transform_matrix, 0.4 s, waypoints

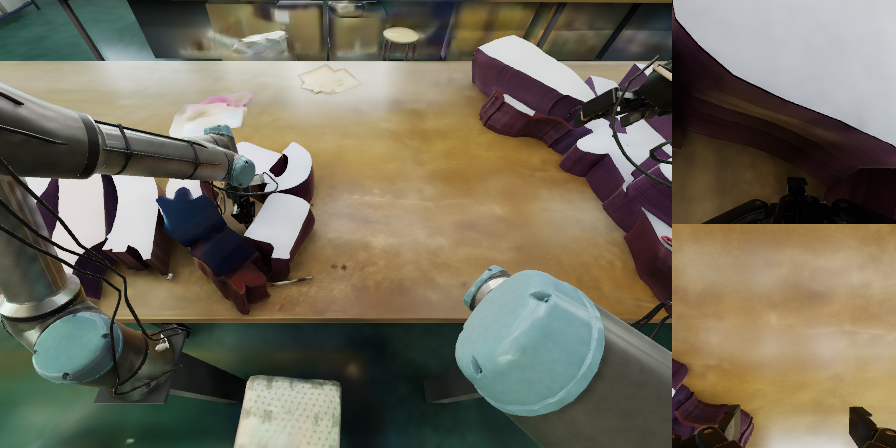R 376 -533 435, 50 -2 -86, 0 100 -2, 88. L 394 272 27, -56 -21 -80, -83 12 55, 0. Camera -112 -2 762, 58 0 -81, 0 -100 0
right matrix: -0.863 -0.002 0.505 0.376 -0.012 1.000 -0.016 -0.533 -0.505 -0.020 -0.863 0.435; gripper: 0.088
left matrix: 0.018 -0.825 -0.565 0.394 -0.971 0.120 -0.207 0.272 0.238 0.552 -0.799 0.027; gripper: 0.000

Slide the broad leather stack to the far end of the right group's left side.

left matrix: -0.039 -0.895 -0.444 0.375 -0.927 0.199 -0.319 0.239 0.373 0.399 -0.837 0.027
